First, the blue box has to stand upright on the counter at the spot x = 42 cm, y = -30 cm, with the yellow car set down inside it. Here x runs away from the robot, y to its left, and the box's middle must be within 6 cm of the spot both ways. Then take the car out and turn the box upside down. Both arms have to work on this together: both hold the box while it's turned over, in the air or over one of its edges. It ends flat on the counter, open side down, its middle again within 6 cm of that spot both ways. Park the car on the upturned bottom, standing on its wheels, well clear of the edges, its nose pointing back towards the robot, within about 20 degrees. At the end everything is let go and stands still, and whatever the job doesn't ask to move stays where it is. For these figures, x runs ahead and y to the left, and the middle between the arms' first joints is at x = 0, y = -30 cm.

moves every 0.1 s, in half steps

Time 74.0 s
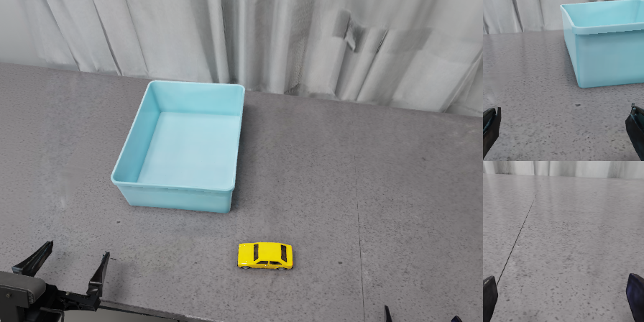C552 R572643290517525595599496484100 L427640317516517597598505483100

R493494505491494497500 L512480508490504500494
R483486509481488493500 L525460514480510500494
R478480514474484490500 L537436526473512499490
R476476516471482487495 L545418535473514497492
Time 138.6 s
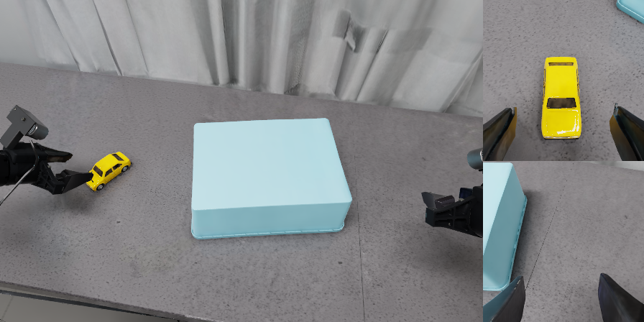C552 R580611326492564576600501510056 L416636361551567555574498433074

hold
hold
hold
hold
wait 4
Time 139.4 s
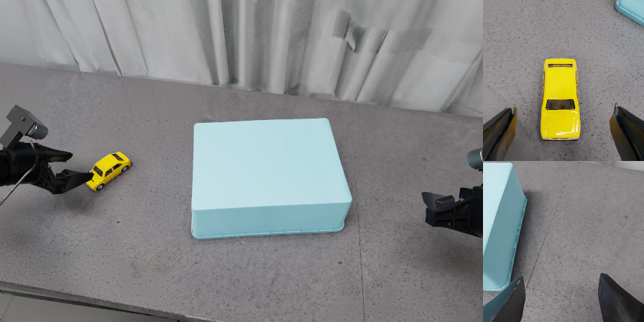C552 R580611326492564576600501510056 L416636361551566555575498433074

L506518513
L514534524500498500500
L518550535
L524562543498496500500
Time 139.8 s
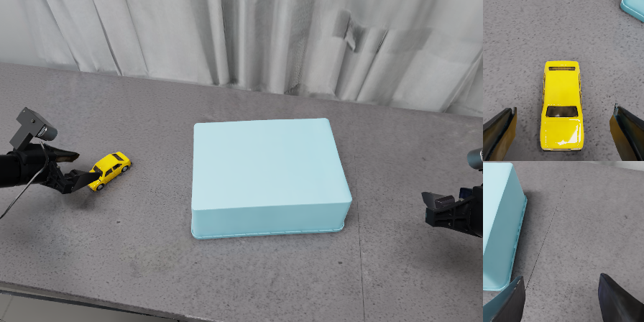C552 R580611326492564576600501510056 L419641364550566556575498434074

L523560541
L522552535
L519542529
L519538527
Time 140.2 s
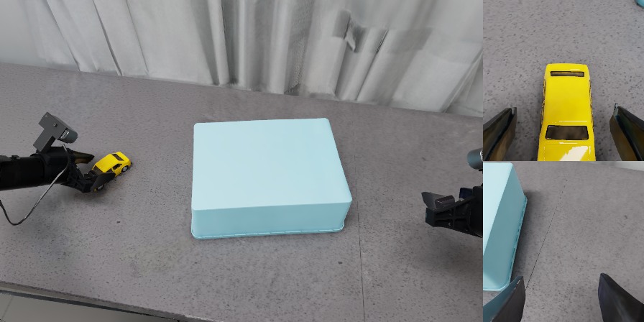C552 R580611326492564576600501510056 L422648370549566556576498435074

L513526516500500500491
L509516506498500500491
L504508501498502502482
L504504499498502502482
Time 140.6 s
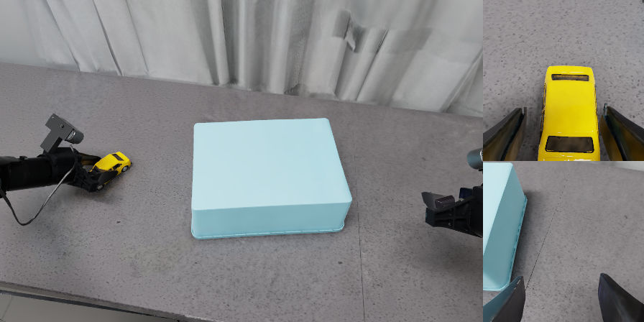C552 R580611326492564576600501510056 L423650371549566557577498436055

L504504499498502502482
L502504500498502502482
L498504500498502502482
L498504500500502502482
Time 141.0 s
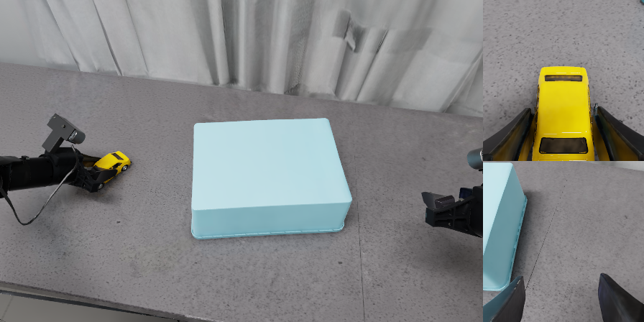C552 R580611326492564576600501510056 L424651371549566557576498436044

L498502500500502502491
L498502500500502502491
L498486500500500500491
L498468500
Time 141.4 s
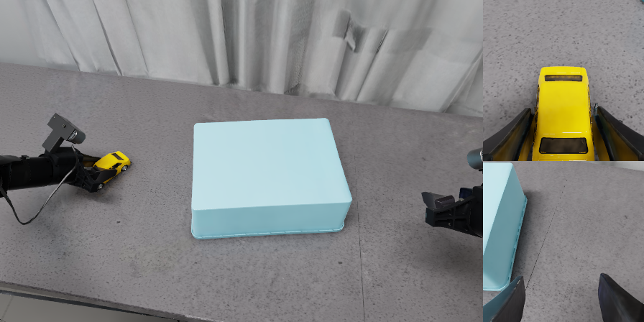C552 R580611326492564576600501510056 L424650371549567556576498435044

L500446500
L502424500
L506420499
L508426497
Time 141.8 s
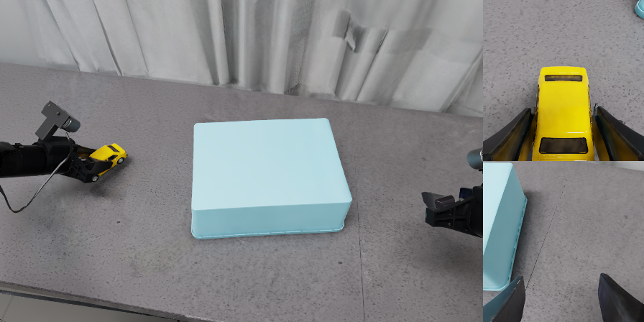C552 R580611326492564576600501510056 L423643372549568555576498435044

L506450497
L504466499
L502474502
L502476502
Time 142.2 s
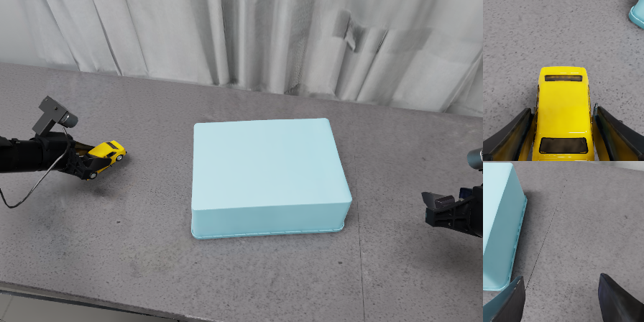C552 R580611326492564576600501510056 L424641371550568554576497435044

L500476502
L500476502
L500480502
L501486504
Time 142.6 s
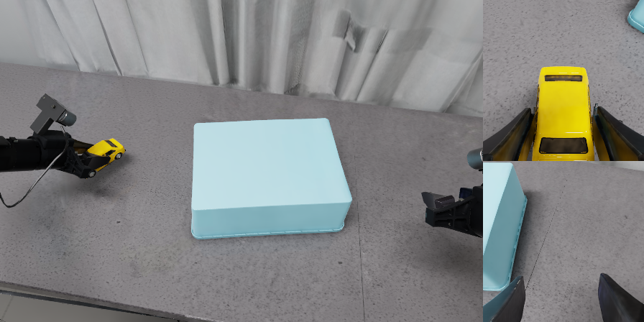C552 R580611326492564576600501510056 L424639371549567555576498434044

L501492504
L500496502
hold
hold
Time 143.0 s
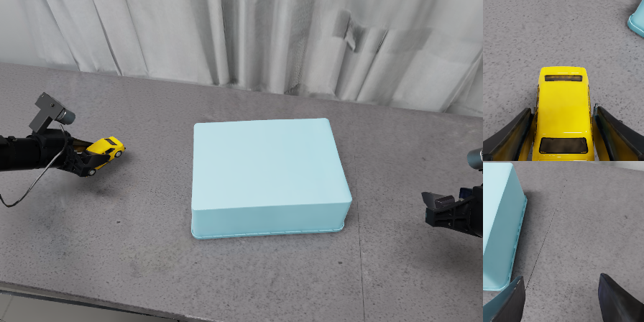C552 R580611326492564576600501510056 L424638371549567556576498435044

L520484499500496500490
L542470497500494500490
L570450494500488500490
L590440492500486502490
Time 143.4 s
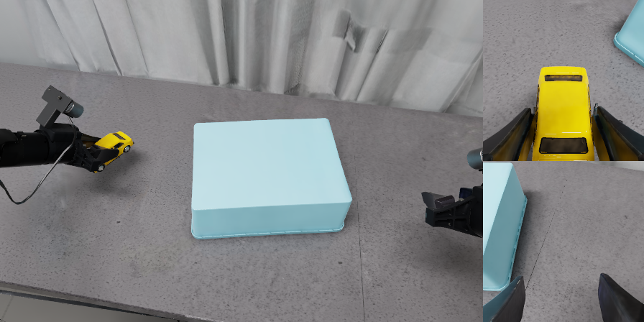C552 R580611326492564576600501510056 L433631370549566557578496437044

L598436493500482502490
L601434496502478502490
L586444501505478503490
L572452508507478505490
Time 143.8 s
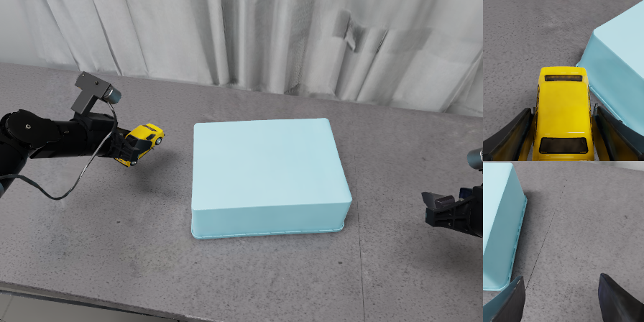C552 R580611326492564576600501510056 L452622366545568558582494443044

L561454514509478505490
L532464521511482506490
L535462524515482505490
L547458526517482505490
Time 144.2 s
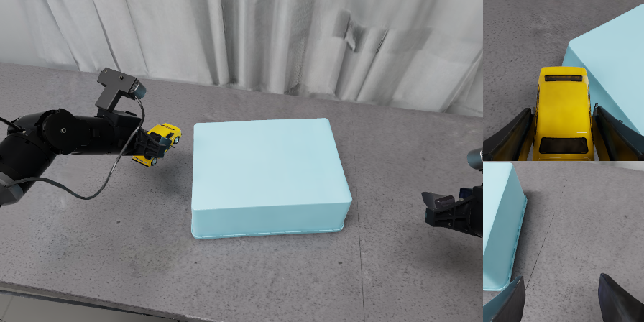C552 R580611326492564576600501510056 L461619364540571558586493450044

L563450525519480505490
L542458531521486504490
L546464532521486504490
L558468530521488506490
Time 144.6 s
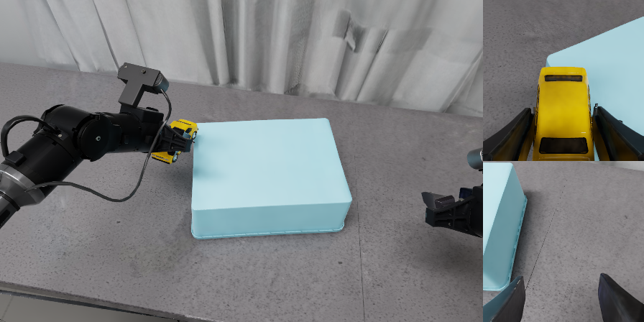C552 R580611326492564576600501510056 L471616363534571561591492458044

L576464527521486506490
L554464529521492506490
L556464531523492506490
L566466529525492506490
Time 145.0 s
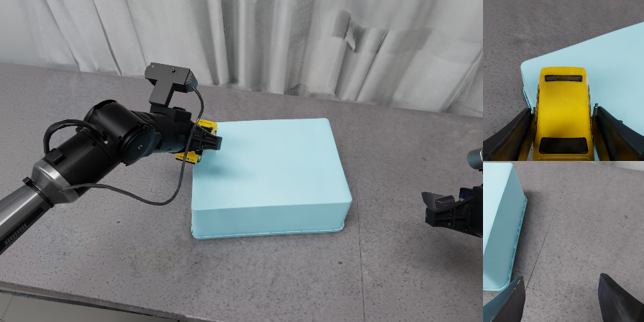C552 R580611326492564576600501510056 L481615362529572563594493466044

L580466527525490506490
L560466528525494506490
L560466528525494506490
L568468527526494508490
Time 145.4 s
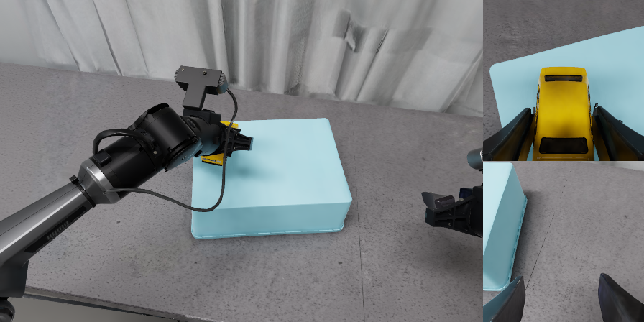C552 R580611326492564576600501510056 L493615361524572565596493472044

L582468526528492507490
L559468526528496507490
L557474526528494507490
L561478526528492507490
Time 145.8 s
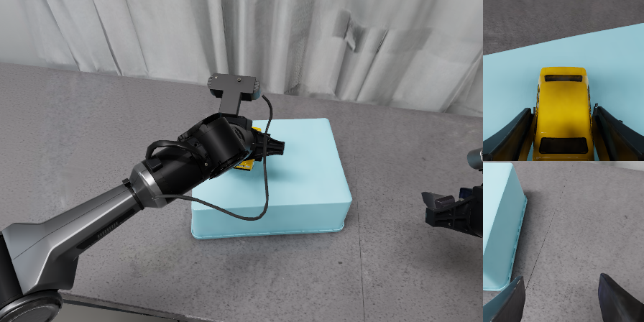C552 R580611326492564576600501510056 L504618360519573566597495478044

L570478526528492507490
L551500526524496510490
L527518528520500513490
L506512533522502512490
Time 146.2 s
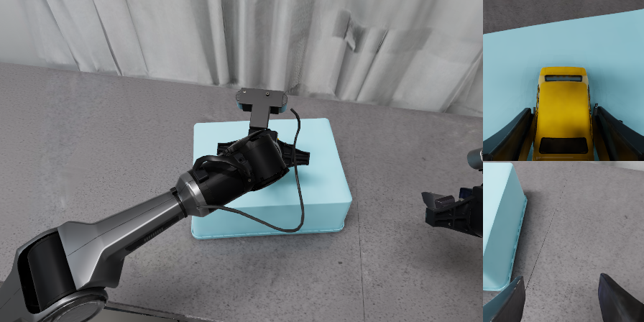C552 R580611326492564576600501510056 L513624359515573566598496482044

L498506535524502510490
L497504531524504512490
L497502527520504513490
L496502523519504513528
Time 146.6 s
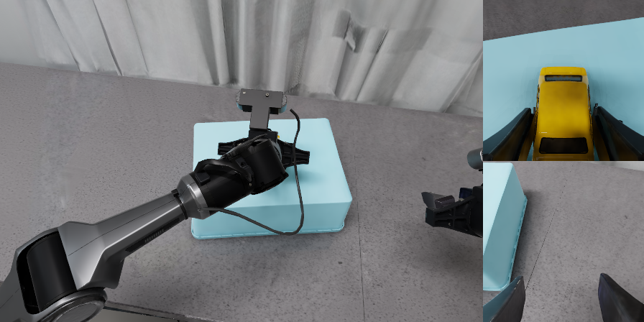C552 R580611326492564576600501510056 L513625361515571569598496483049

L496502521517504513528
L498494523519504513518
L498476525522506510500
L498474525522506508500
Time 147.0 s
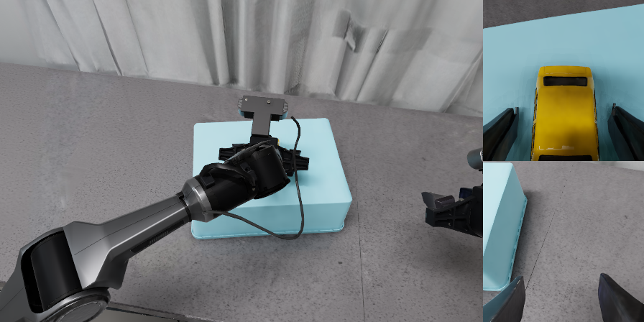C552 R580611326492564576600501510056 L513628361513572568598498482071

L498474525519504507500
L496476521515504505500
L492464499511502504500
L488452480509500505500
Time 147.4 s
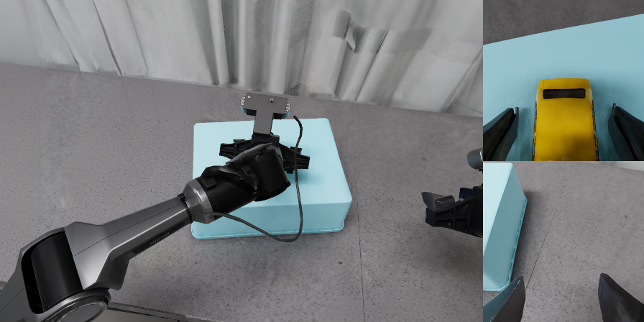C552 R580611326492564576600501510056 L513626362513568572598502480071

L486432456506502501500
L480412443506502497500
L477394439511508492500
L477388441514512489500
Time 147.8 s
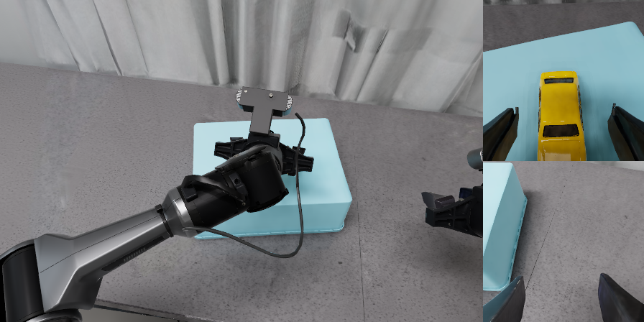C552 R580611326492564576600501510056 L513613352518565573597499477071

L480406453513512492500
L484428466511510494500
L487460484508506499500
L491484495505502503500
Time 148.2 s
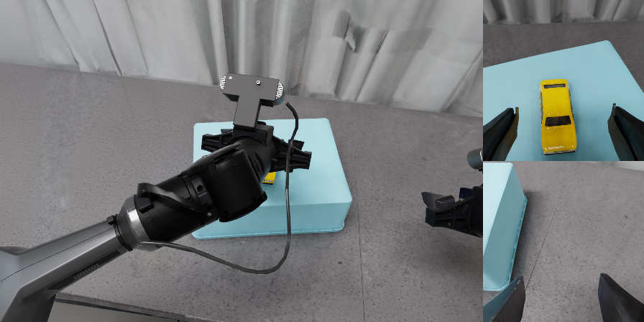C552 R580611326492564576600501510056 L511602347526561575596495472071

L494496501
L496498503
L496496503
L497498505
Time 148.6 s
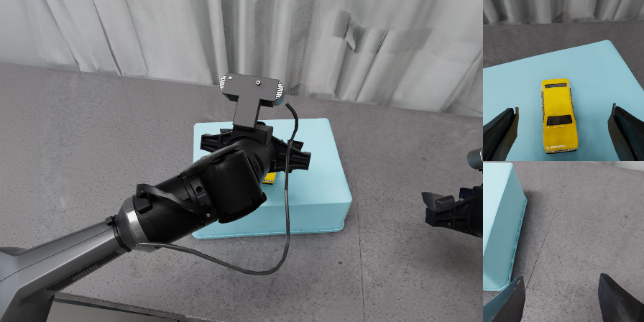C552 R580611326492564576600501510056 L511602346525561575596496471071

L499498504
hold
hold
hold
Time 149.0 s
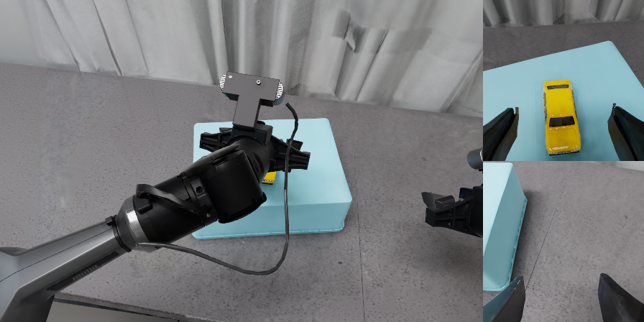C552 R580611326492564576600501510056 L510601347525560576596497471071

hold
hold
hold
hold
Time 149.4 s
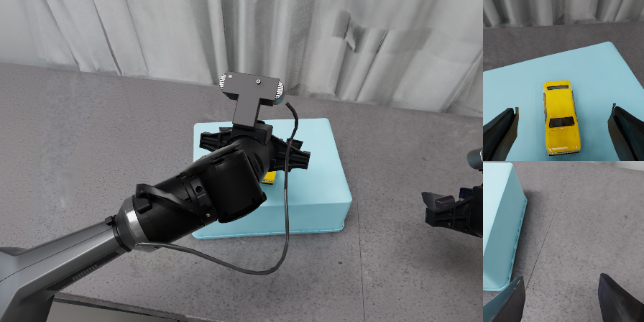C552 R580611326492564576600501510056 L510601347525560576596497471071

hold
hold
hold
hold
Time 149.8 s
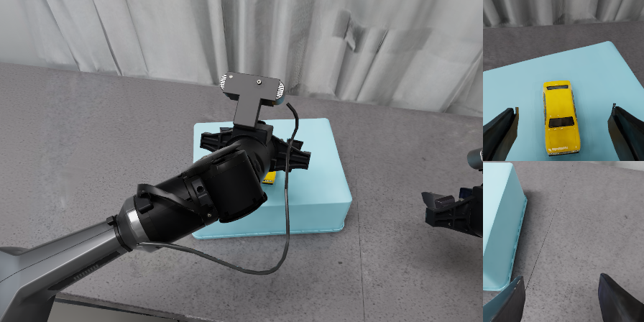C552 R580611326492564576600501510056 L510601347525560576596497471071

hold
hold
hold
hold
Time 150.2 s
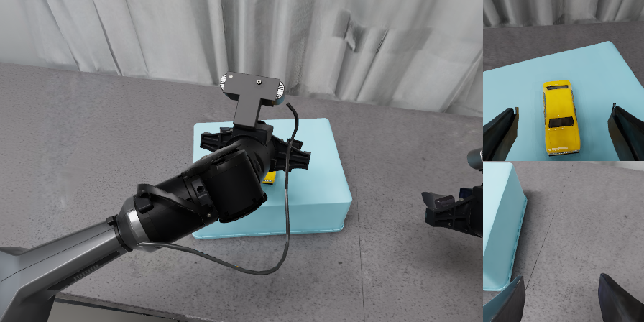C552 R580611326492564576600501510056 L510601347525560576596497471071

done
